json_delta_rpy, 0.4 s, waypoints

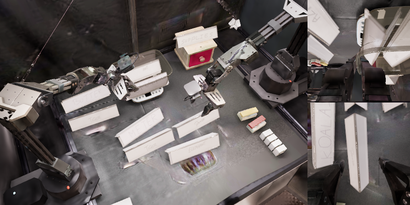R 15 -71 98, -1 35 -94, 100 2 0, 63. L 202 106 119, -5 -71 -70, 100 -7 -1, 3. Camera -388 331 928, 50 -26 -82, -46 -89 0

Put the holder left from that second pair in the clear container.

{"right": {"position": {"x": -6.3, "y": -2.7, "z": -20.5}, "rotation": {"roll": -0.9, "pitch": -0.1, "yaw": 0.3}, "grip": 1.00}, "left": {"position": {"x": -0.2, "y": -0.2, "z": -0.1}, "grip": 0.00}}
